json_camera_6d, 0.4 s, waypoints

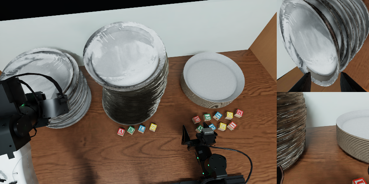R 243 150 747, -17 -83 53, 99 -12 11, 92. L -319 39 568, -23 -17 96, 14 97 20, 34. Camera 912, -2 -46 -89
{"right": {"position": [0.243, 0.150, 0.747], "rotation": [0.028, -0.539, -0.842, 0.986, -0.125, 0.112], "gripper": 0.092}, "left": {"position": [-0.319, 0.039, 0.568], "rotation": [0.962, -0.185, 0.201, 0.144, 0.969, 0.202], "gripper": 0.034}}

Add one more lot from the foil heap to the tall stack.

{"right": {"position": [0.243, 0.150, 0.747], "rotation": [0.028, -0.538, -0.842, 0.986, -0.125, 0.112], "gripper": 0.092}, "left": {"position": [-0.363, 0.061, 0.622], "rotation": [0.906, -0.368, 0.212, 0.342, 0.928, 0.150], "gripper": 0.040}}
